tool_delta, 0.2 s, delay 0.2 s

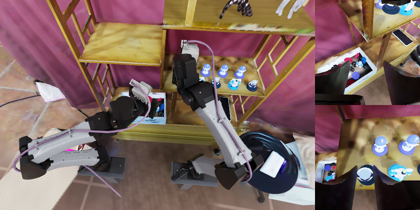R 109 536 504, 7 38 92, 100 2 -8, 32. L -19 601 418, 57 16 80, 81 2 -58, 72. Camera 900, 1 84 54, 100 -1 0

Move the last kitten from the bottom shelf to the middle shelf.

R477495519500495496482 L500500500500500500501
